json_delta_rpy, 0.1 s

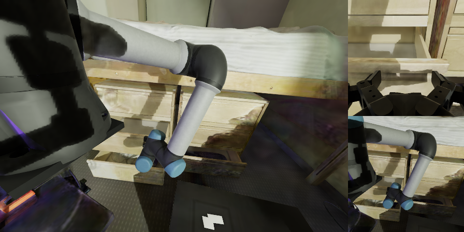R 460 97 -714, 89 30 -34, 32 -95 0, 85. Camera -62 -218 -172, 82 31 -48, 39 -92 7

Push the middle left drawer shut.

{"arm": {"position": {"x": 1.9, "y": 0.6, "z": 0.0}}}
